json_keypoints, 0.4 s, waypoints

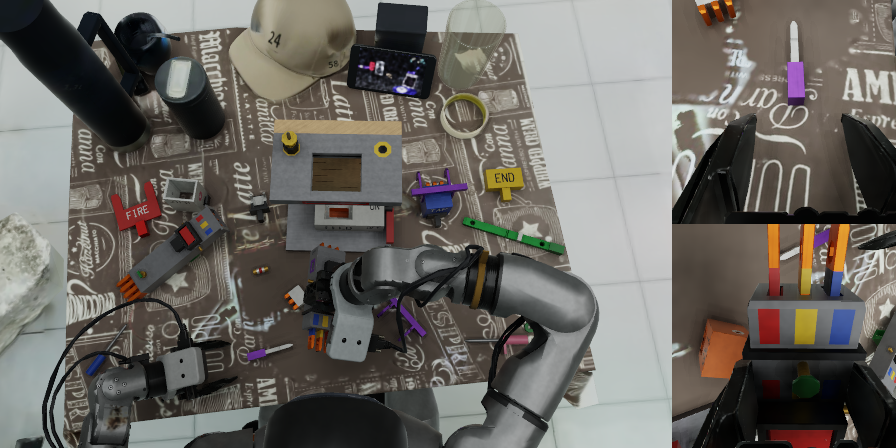R 198 34 138, -6 44 -89, 11 89 43, 44. L 114 189 36, 23 -76 -61, -96 -28 -2, 47. Camera 103 1 873, 27 2 -96, 1 -100 -2
{"right": {"points": [205.9, -18.8, 245.1, 194.6, 5.7, 123.9, 202.0, 63.0, 151.7]}, "left": {"points": [86.8, 280.7, 108.4, 82.1, 180.0, 35.0, 146.8, 198.6, 36.2]}}

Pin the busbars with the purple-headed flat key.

{"right": {"points": [205.7, -18.8, 245.1, 197.1, 25.4, 133.5, 199.4, 43.3, 142.1]}, "left": {"points": [95.2, 247.9, 81.9, 100.4, 149.9, 9.0, 145.3, 163.1, 9.5]}}
